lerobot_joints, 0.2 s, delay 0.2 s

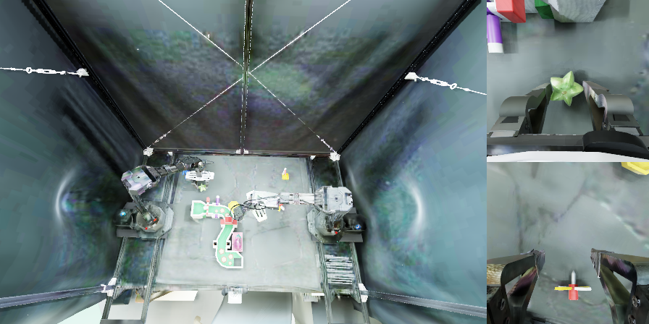R joints -7 13 6 2 78 -29, 39 -92 114, -3 -11 -99, 92 38 -7, 44. L joints 46 11 28 -11 61 -38, 194 228 38, -25 0 -97, 0 100 0, 41. Camera -234 9 1226, 45 -1 -90, 2 -100 2
{"right_j1.pos": -7.0, "right_j2.pos": 12.9, "right_j3.pos": 5.6, "right_j4.pos": 1.7, "right_j5.pos": 77.5, "right_j6.pos": -29.1, "right_grip.pos": 69, "left_j1.pos": 46.2, "left_j2.pos": 10.5, "left_j3.pos": 27.6, "left_j4.pos": -11.4, "left_j5.pos": 60.7, "left_j6.pos": -38.4, "left_grip.pos": 63}

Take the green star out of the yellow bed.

{"right_j1.pos": 1.5, "right_j2.pos": 17.7, "right_j3.pos": -1.1, "right_j4.pos": -0.2, "right_j5.pos": 77.7, "right_j6.pos": -41.9, "right_grip.pos": 71, "left_j1.pos": 46.4, "left_j2.pos": 10.6, "left_j3.pos": 27.6, "left_j4.pos": -11.4, "left_j5.pos": 60.7, "left_j6.pos": -38.3, "left_grip.pos": 0}
